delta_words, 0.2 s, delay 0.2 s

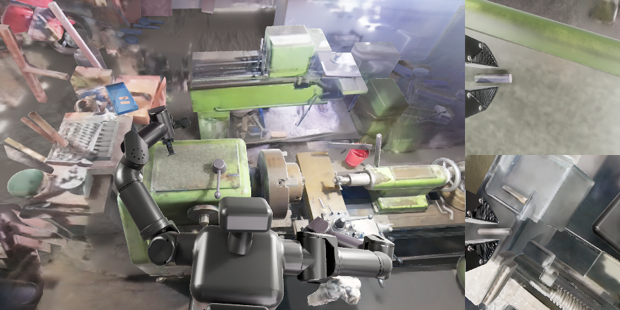R 445 1447 420, 14 98 11, -60 0 80, 21. L -299 1122 783, -1 100 0, 38 0 -93, 24. Camera 1154, 2 83 56, 100 -2 0

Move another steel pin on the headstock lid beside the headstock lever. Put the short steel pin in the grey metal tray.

R down 11 away 1 tipaway 0 close 3 L right 2 down 11 near 1 tipaway 0 close 2
